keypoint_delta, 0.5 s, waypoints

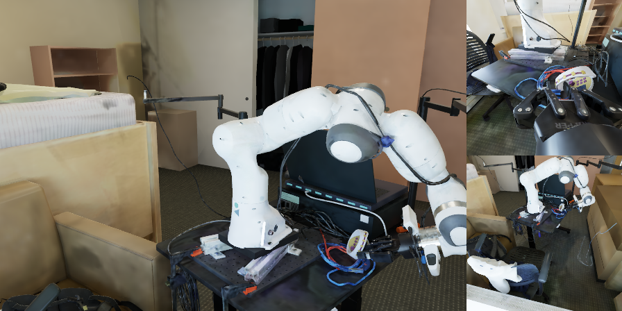R 397 569 1004, -86 36 35, 39 4 92, 38. Camera 622, 0 25 97, 100 0 0

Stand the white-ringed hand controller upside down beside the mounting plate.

R501500499514501536484499466
